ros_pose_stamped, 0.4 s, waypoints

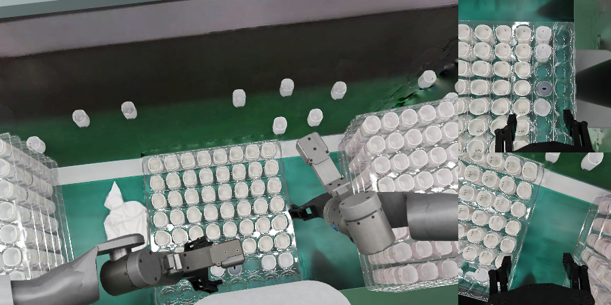R 288 -145 146, 32 12 -94, 35 -94 0, 71. L 194 62 102, 4 -49 -87, -99 -11 2, 67. Camera 127 38 1160, 26 -3 -96, -12 -99 0
right_pose: {position: {x: 0.2885, y: -0.1445, z: 0.1457}, orientation: {x: -0.969, y: -0.177, z: -0.170, w: 0.032}}
right_gripper: {position: 0.0713}
left_pose: {position: {x: 0.1936, y: 0.0621, z: 0.1015}, orientation: {x: 0.723, y: -0.643, z: 0.183, w: 0.175}}
left_gripper: {position: 0.0669}

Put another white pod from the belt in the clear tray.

right_pose: {position: {x: 0.2887, y: -0.1446, z: 0.1457}, orientation: {x: -0.969, y: -0.177, z: -0.170, w: 0.032}}
right_gripper: {position: 0.0723}
left_pose: {position: {x: 0.2234, y: 0.0673, z: 0.1422}, orientation: {x: 0.720, y: -0.644, z: 0.192, w: 0.172}}
left_gripper: {position: 0.0724}
